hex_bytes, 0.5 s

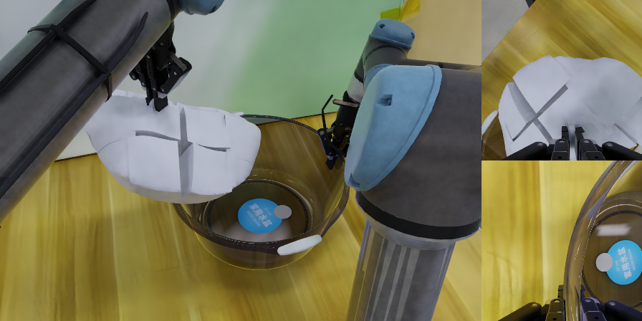R 204 729 753, -22 97 -6, -94 -23 -25, 14. L -127 443 596, 0 100 0, -82 0 57, 9. Camera 858, 0 69 72, 100 0 0

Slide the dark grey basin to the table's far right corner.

7B96C47B3800800800FFE849845825800800800FFF
